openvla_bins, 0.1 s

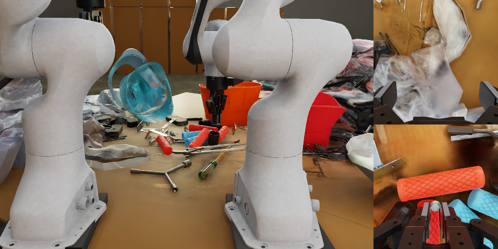R 105 -19 1263, 1 96 28, -49 25 -84, 11. L -258 -209 995, -1 95 31, -3 31 -95, 85. Camera 408, 0 -96 -29

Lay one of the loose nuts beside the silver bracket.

134 128 129 128 141 132 1 128 128 128 128 128 128 255
